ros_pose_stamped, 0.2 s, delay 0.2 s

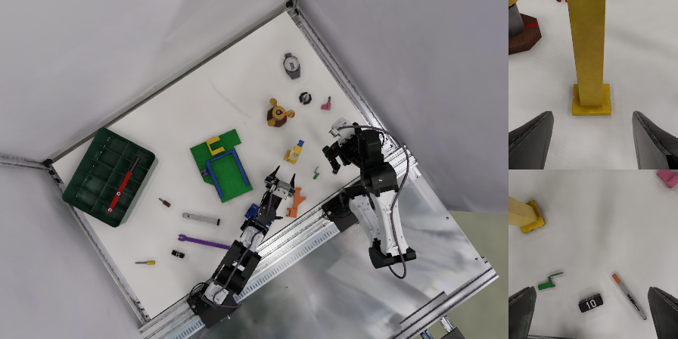R 190 -335 219, 66 6 -74, 10 -100 0, 85. L 216 -163 85, 48 -88 -8, -88 -48 2, 57. Camera 205 -15 1425, 6 -4 -100, -56 -83 0
right_pose: {position: {x: 0.1900, y: -0.3354, z: 0.2191}, orientation: {x: -0.933, y: -0.047, z: -0.357, w: 0.016}}
right_gripper: {position: 0.0850}
left_pose: {position: {x: 0.2159, y: -0.1633, z: 0.0846}, orientation: {x: 0.637, y: -0.368, z: 0.578, w: 0.354}}
left_gripper: {position: 0.0571}

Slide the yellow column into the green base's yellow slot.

left_pose: {position: {x: 0.2225, y: -0.1822, z: 0.0957}, orientation: {x: 0.614, y: -0.360, z: 0.602, w: 0.363}}
left_gripper: {position: 0.0568}
